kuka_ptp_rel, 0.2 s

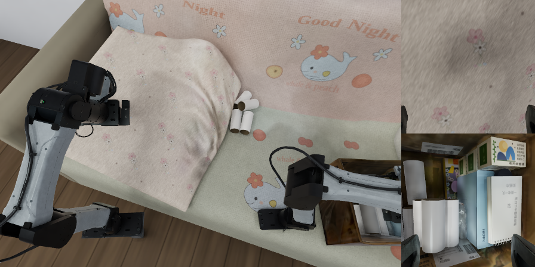R joints -109 66 80 -83 -26 -103, 0 -540 261, 31 -44 -84, -9 -90 44, 77. L joints -17 76 100 -85 -9 -14, 268 259 315, 49 1 -87, 0 -100 -1, 98. Camera -102 14 892, 46 -3 -89, -4 -100 1

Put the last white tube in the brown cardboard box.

R: PTP_REL {A1 -0.45, A2 0.08, A3 0.84, A4 -0.76, A5 -1.51, A6 -0.74}
R: GRIP(80.4)
